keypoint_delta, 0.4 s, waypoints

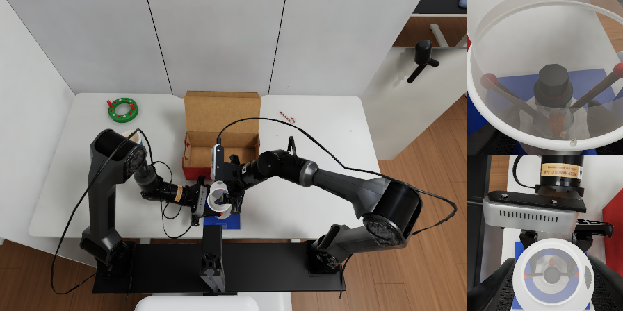R -32 754 293, -60 80 -1, -2 0 100, 54. L -40 893 297, 86 50 -7, -8 0 -100, 53. Camera 933, 1 88 48, 100 -1 0

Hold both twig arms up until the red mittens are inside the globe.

R502502500499500505501500495 L500499499500501514499501486
